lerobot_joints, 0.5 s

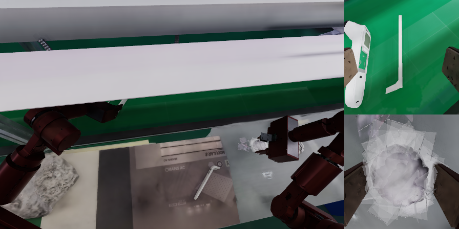R joints 129 -86 -52 -116 5 133 -96, 377 -436 52, 9 16 -98, 88 -48 0, 52. L joints 32 95 -46 -86 -13 74 -14, 626 123 79, 53 -37 -77, -57 -82 0, 74. Base. Head -10 64. Camera 273 -14 655, 42 -15 -89, -17 -98 8
{"right_j1.pos": 129.3, "right_j2.pos": -85.8, "right_j3.pos": -52.1, "right_j4.pos": -116.0, "right_j5.pos": 4.6, "right_j6.pos": 133.0, "right_j7.pos": -95.6, "right_grip.pos": 70, "left_j1.pos": 32.4, "left_j2.pos": 94.5, "left_j3.pos": -46.2, "left_j4.pos": -85.9, "left_j5.pos": -13.0, "left_j6.pos": 74.3, "left_j7.pos": -13.6, "left_grip.pos": 100, "forward.pos": 0.0, "left.pos": 0.0, "turn_left.pos": 0.0, "pan.pos": -10.1, "tilt.pos": 64.0}

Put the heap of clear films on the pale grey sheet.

{"right_j1.pos": 126.3, "right_j2.pos": -87.3, "right_j3.pos": -51.9, "right_j4.pos": -113.2, "right_j5.pos": 4.6, "right_j6.pos": 126.7, "right_j7.pos": -96.0, "right_grip.pos": 23, "left_j1.pos": 32.4, "left_j2.pos": 94.5, "left_j3.pos": -46.2, "left_j4.pos": -85.9, "left_j5.pos": -13.0, "left_j6.pos": 74.3, "left_j7.pos": -13.6, "left_grip.pos": 100, "forward.pos": 0.0, "left.pos": 0.0, "turn_left.pos": 0.0, "pan.pos": -10.1, "tilt.pos": 64.0}
